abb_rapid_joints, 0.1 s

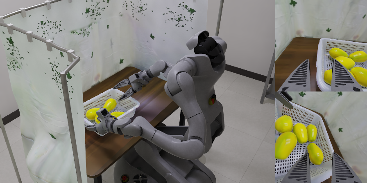R joints -69 -18 -47 -141 -69 -63 63, 469 62 132, 67 43 -60, 74 -36 56, 73. L joints 118 16 -37 -144 -37 43 -18, 425 341 110, 86 -19 -47, -14 -98 14, 75. Camera -551 1284 1235, 48 -67 -56, -81 -58 0
T_ROB_R: MoveAbsJ [-68.9,-18.2,-47.4,-141.3,-69.3,-62.7,62.7], vmax, fine, tool0;
T_ROB_R: g_MoveTo 73.4;
T_ROB_L: MoveAbsJ [118.1,16.0,-37.5,-143.6,-37.3,42.9,-17.6], vmax, fine, tool0;
T_ROB_L: g_MoveTo 74.8;

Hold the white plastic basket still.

T_ROB_R: MoveAbsJ [-67.2,-17.7,-47.5,-139.5,-68.9,-61.4,63.7], vmax, fine, tool0;
T_ROB_R: g_MoveTo 73.0;
T_ROB_L: MoveAbsJ [117.6,16.8,-37.3,-142.4,-37.1,42.5,-18.3], vmax, fine, tool0;
T_ROB_L: g_MoveTo 76.1;
